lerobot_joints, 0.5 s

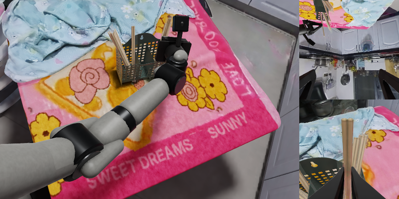R joints -27 -9 -10 -59 -11 17 -55, 634 98 174, 31 85 -43, 91 -39 -11, 10. L joints 47 72 125 -141 11 -69 -75, 274 258 450, 78 3 -62, -2 100 1, 89. Camera 226 -291 788, 35 32 -88, 84 -52 15
{"right_j1.pos": -27.3, "right_j2.pos": -9.3, "right_j3.pos": -9.7, "right_j4.pos": -59.4, "right_j5.pos": -11.4, "right_j6.pos": 17.5, "right_j7.pos": -55.3, "right_grip.pos": 11, "left_j1.pos": 47.5, "left_j2.pos": 71.8, "left_j3.pos": 124.7, "left_j4.pos": -140.8, "left_j5.pos": 11.5, "left_j6.pos": -68.8, "left_j7.pos": -75.2, "left_grip.pos": 99}

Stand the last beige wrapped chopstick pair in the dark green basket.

{"right_j1.pos": -27.4, "right_j2.pos": -10.4, "right_j3.pos": -8.1, "right_j4.pos": -55.4, "right_j5.pos": -13.1, "right_j6.pos": 13.4, "right_j7.pos": -55.2, "right_grip.pos": 33, "left_j1.pos": 47.5, "left_j2.pos": 71.8, "left_j3.pos": 124.7, "left_j4.pos": -140.8, "left_j5.pos": 11.5, "left_j6.pos": -68.8, "left_j7.pos": -75.2, "left_grip.pos": 99}
